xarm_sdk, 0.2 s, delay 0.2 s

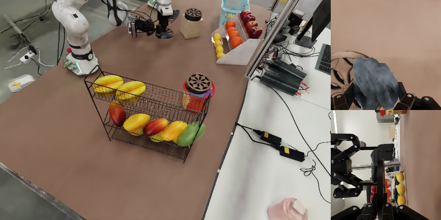R 266 -56 140, 100 7 0, 0 0 -100, 10. L 329 -106 151, 0 0 -100, 5 -100 0, 75. Camera 855 -1143 871, -23 54 -81, 88 47 6
right.set_servo_cartesian([265.6, -56.2, 140.3, -89.9, 0.3, -86.1])
right.set_gripper_position(101)
left.set_servo_cartesian([329.1, -106.2, 151.1, 179.7, 0.1, 2.6])
left.set_gripper_position(732)

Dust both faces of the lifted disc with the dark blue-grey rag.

right.set_servo_cartesian([265.1, -55.8, 139.1, -90.2, 0.3, -86.1])
right.set_gripper_position(0)
left.set_servo_cartesian([334.4, -32.8, 141.0, 179.9, -0.1, 3.5])
left.set_gripper_position(343)
